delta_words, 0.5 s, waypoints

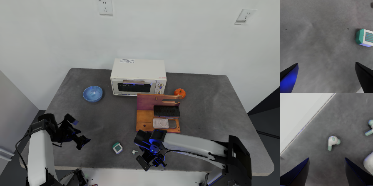R 78 750 201, -3 100 1, -67 -3 74, 47. L -263 683 275, 43 84 33, 78 -17 -60, 77. Camera 812, 2 77 64, 100 -3 0

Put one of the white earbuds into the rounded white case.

R left 13 down 5 near 6 ccw 7 tipright 1 close 1 L left 11 up 6 near 1 tipaway 1 tipleft 1 open 1
